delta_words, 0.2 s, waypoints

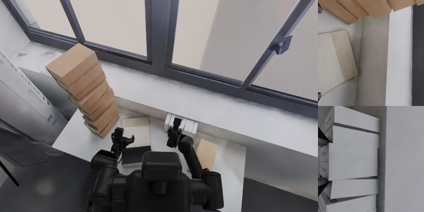R 151 1190 524, 19 75 64, 96 1 -29, 51. L -198 1104 454, 13 58 81, 98 4 -18, 107. Camera 1325, 2 85 52, 100 -3 0

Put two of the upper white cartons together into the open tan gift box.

R right 2 up 1 near 1 tipaway 0 close 9
